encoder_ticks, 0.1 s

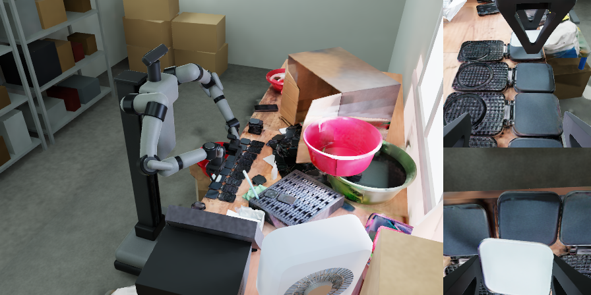R joints -16 45 -46 -126 -54 -36 -92, 297 -53 69, -3 -1 -100, 2 100 -1, 47. L joints -16 63 -55 -98 27 -30 -47, 317 81 79, 0 -95 -32, -100 0 0, 65. Camera 829 -1456 1272, -28 78 -56, 94 34 0
1865,2563,1520,610,1429,1641,1000,47,1862,2770,1422,933,2356,1702,1515,65

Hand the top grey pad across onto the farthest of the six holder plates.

1844,2512,1509,635,1425,1655,987,43,1875,2743,1427,945,2358,1697,1510,66
